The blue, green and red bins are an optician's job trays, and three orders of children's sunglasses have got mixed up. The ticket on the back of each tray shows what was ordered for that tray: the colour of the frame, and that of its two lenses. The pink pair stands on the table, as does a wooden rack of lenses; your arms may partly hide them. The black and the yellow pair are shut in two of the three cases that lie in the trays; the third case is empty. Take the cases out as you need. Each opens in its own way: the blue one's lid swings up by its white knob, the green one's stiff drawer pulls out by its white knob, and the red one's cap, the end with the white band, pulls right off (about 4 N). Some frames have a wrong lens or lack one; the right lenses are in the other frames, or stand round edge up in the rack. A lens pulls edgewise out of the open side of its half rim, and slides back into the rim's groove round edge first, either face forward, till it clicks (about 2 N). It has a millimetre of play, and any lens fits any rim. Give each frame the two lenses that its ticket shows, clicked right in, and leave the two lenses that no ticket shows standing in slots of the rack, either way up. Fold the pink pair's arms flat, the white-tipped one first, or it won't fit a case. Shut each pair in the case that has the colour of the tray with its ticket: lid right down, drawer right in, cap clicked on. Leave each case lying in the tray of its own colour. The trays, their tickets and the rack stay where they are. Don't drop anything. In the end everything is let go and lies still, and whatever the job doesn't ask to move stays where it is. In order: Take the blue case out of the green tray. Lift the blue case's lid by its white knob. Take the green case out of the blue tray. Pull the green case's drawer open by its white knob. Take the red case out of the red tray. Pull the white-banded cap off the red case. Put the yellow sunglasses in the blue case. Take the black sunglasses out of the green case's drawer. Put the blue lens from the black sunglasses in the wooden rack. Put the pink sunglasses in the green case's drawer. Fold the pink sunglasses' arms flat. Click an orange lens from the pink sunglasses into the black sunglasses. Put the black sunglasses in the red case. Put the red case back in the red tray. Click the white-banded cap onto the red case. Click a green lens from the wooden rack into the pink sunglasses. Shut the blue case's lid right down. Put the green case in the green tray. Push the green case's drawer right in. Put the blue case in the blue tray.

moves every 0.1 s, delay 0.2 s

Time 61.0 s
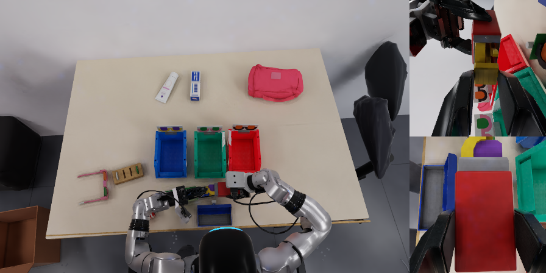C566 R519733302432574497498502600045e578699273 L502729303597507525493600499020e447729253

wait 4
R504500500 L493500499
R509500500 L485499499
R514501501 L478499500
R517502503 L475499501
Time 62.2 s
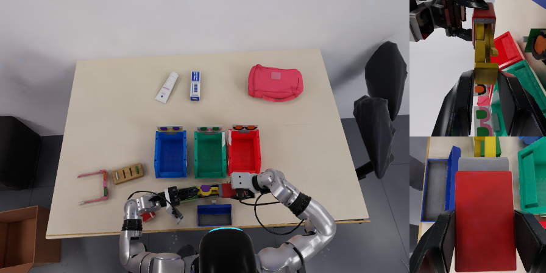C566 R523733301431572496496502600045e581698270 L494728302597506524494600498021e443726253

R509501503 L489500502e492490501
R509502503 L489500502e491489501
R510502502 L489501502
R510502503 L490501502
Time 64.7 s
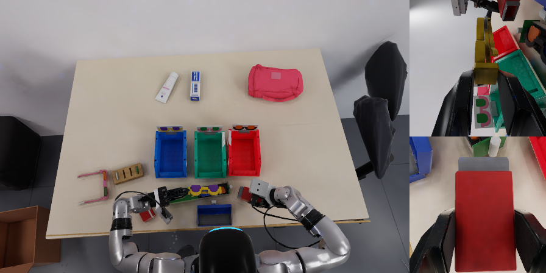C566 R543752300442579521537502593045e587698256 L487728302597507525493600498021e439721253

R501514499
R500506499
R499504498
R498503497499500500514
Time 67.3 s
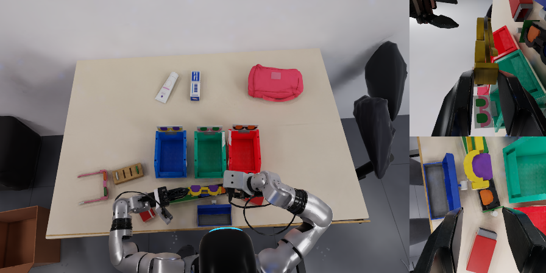C566 R515719300449586504506498600036e571688279 L487728302597507525493600498021e439721253

R472507512498496492500
R488503511500500496500
R495500507
R501498506
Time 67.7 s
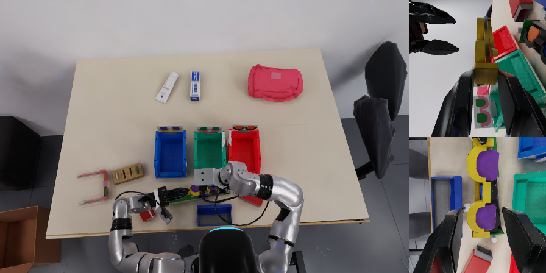C566 R503721301459591495495503600036e556683288 L487728302597507525493600498021e439721253

R500497505
R500497505
R500497505
R500498504
R499499502
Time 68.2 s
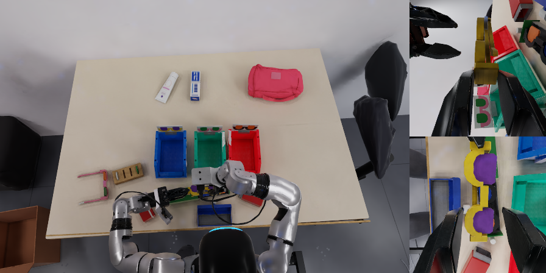C566 R503721302460591496496502600036e554683288 L487728302597507525493600498021e439721253

hold
hold
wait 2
R497506500500500501481
R496512500500500501481
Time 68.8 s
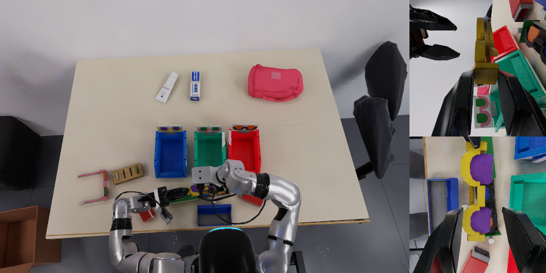C566 R503721303460591497497502600036e554684289 L487728302597507525493600498021e439721253

R497512499500500501490
R497511499
R496510498
R496510498
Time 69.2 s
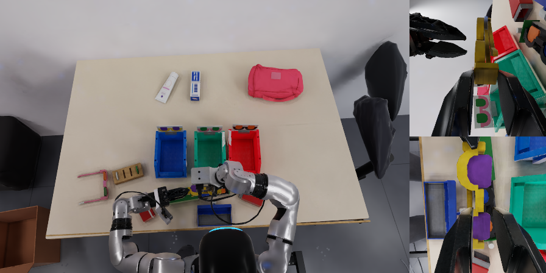C566 R502724303458591498498501600018e554686289 L487728302597507525493600498021e439721253

R498507498e500498500
R498507498e501497499
R497509494497499500500
R496510496
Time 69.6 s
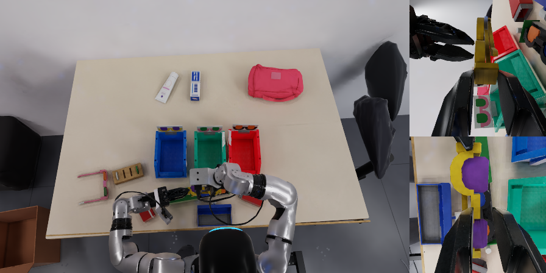C566 R501727304458591500498499600018e553687289 L487728302597507525493600498021e439721253

R497509497
R499507497498499500482
R500504497498499500482
R500503497498500500492
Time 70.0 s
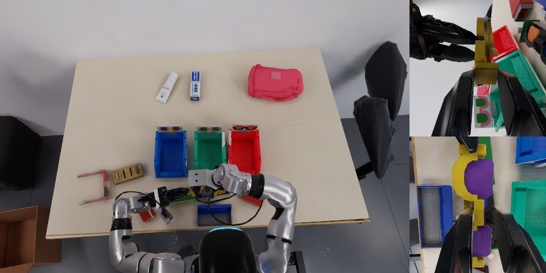C566 R500729303458591499497500600013e553687289 L487728302596507526493600498021e439721253

R500503497498500500492
R500503497499500500492
R501502498
R501502498
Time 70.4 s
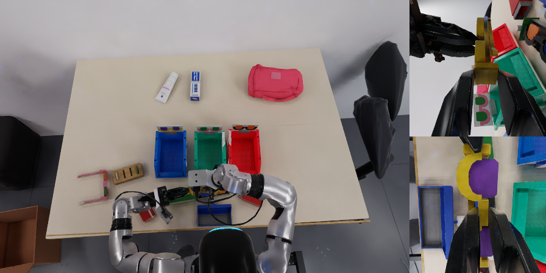C566 R499729303458591498497500600008e553687289 L487728302596508526493600498021e439721253

R501501499
hold
hold
L501499501501500499514
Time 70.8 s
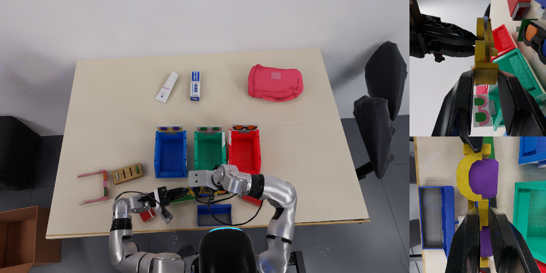C566 R500729303458591498497501600008e553688289 L487729302596508526492600498021e439721253

L500499501501500499511
L500499501500500500508
L500502501
L500502501
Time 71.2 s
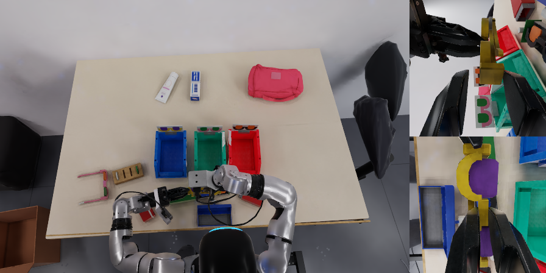C566 R500730302458591498497501600008e553688289 L487728302597506525494600499031e439721253

L500502501
hold
hold
hold
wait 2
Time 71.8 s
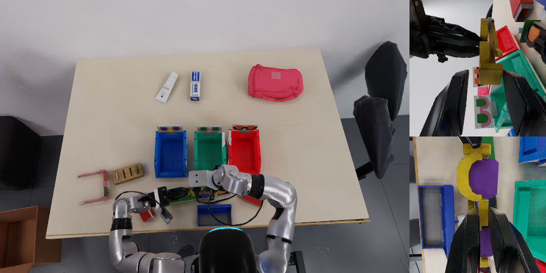C566 R500730303458591498497501600008e553688289 L487728302597507525493600498031e439720253

hold
L485499497
L471498493
L475500494
L487501496
R506505497500500501492 L496501498
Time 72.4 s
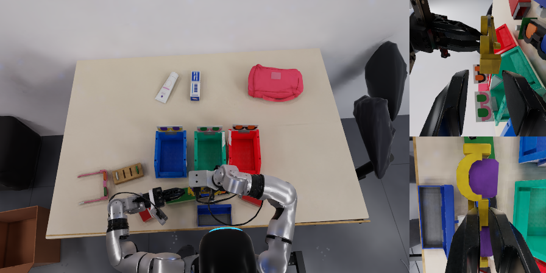C566 R500730303458591498497501600008e554688289 L481727301597507525493600499031e438719253

R512510494500500503492 L498501499
R520517489500499505492 L498502500e494491498
R523519485500498507493 L498502500e493489498
R518515487501498507492 L500504500
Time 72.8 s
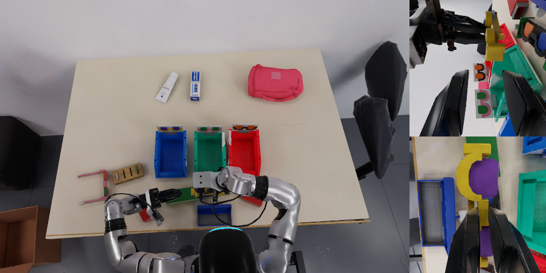C566 R504733302457590498499502600008e557691288 L480727300597507525494600499031e437719252

R510509489502497506492 L501502499
R502503495502498504492e510500494
R500500498 Le496493499
R498500498 Le496493499
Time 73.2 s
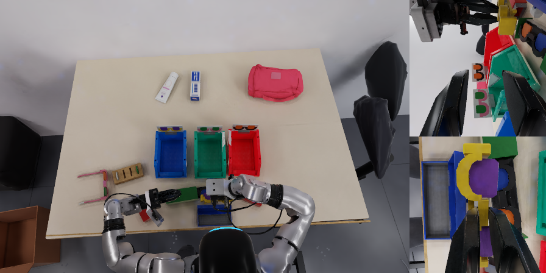C566 R511738298451587498498502600008e567695283 L480728300597507525493600498031e436717252

R499500498
hold
hold
hold
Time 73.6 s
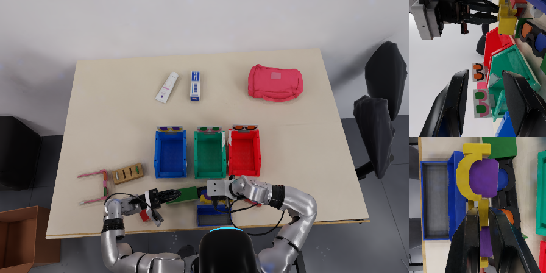C566 R511739298450587498498501600009e569695283 L480728300597507525493600498031e435716252

R497499485500499502492
R494498470500499505492
R495497470499499505492
R496501474500500504492
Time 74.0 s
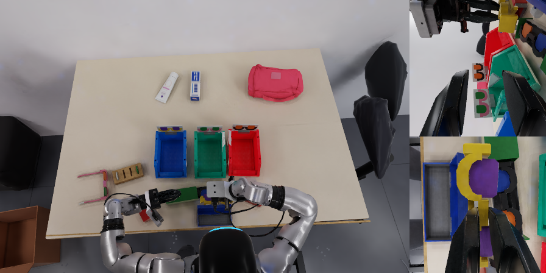C566 R510739293448585498497501600009e569696282 L479728300597507525493600498031e435715252

R497506478500500504492
R497509477499500504492
R497505486
R498507493
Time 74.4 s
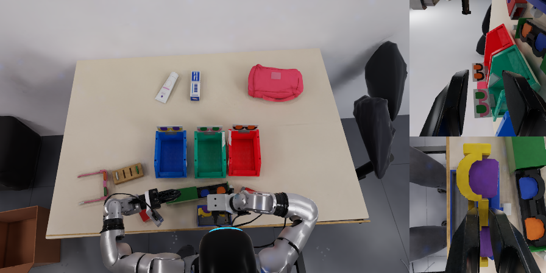C566 R509740286444583498497501600009e571700280 L479728300597507525493600498031e435715252

R499511497
R500513498
R500512500e501502498
R500511499
